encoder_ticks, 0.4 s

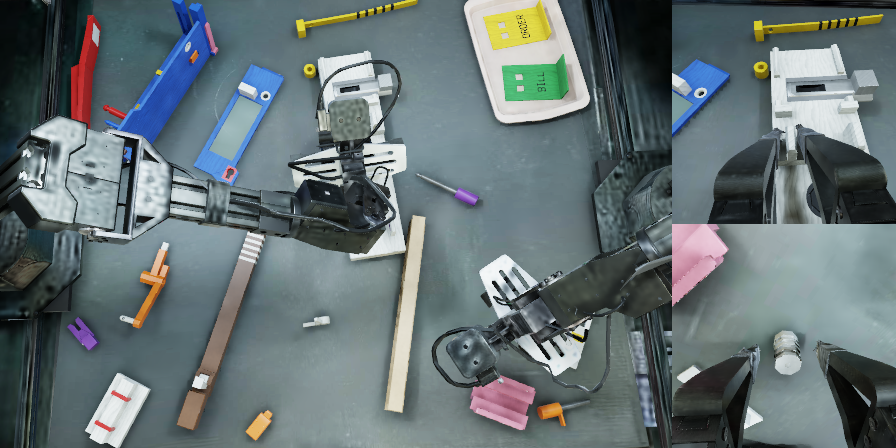R joints 28 -1 43 0 47 -2, -131 -228 27, -1 1 -100, 86 51 0, 41. L joints -4 42 -9 59 81 -124, 153 -6 54, 86 10 -50, 11 -99 0, 8. Camera -199 8 874, 24 0 -97, -4 -100 -1
2370,2034,2536,2048,2579,2030,41,2005,2522,1941,2721,2974,641,8

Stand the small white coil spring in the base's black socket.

2370,2041,2538,2048,2571,2030,42,2005,2522,1941,2721,2974,641,0
